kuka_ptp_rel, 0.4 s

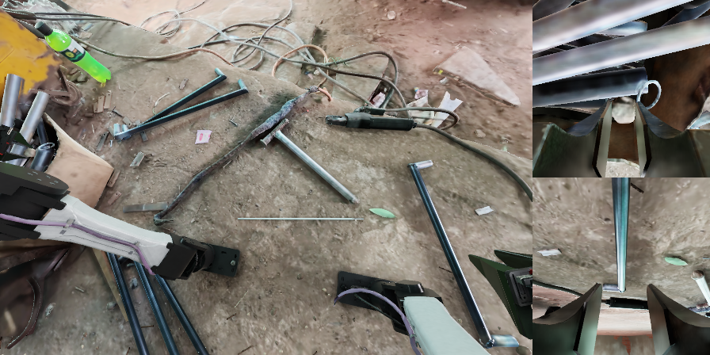R joints -73 71 53 -73 -12 87, 117 -380 118, 19 8 -98, -34 94 1, 46. L joints 68 132 137 -62 -8 -16, 188 736 173, 7 56 -82, 100 -7 4, 24. Camera 94 6 551, 28 16 -95, 17 -98 -11

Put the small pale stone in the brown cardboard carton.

R: GRIP(45.6)
L: PTP_REL {A1 0.12, A2 0.30, A3 -0.09, A4 0.05, A5 0.33, A6 -0.07}
L: GRIP(20.7)
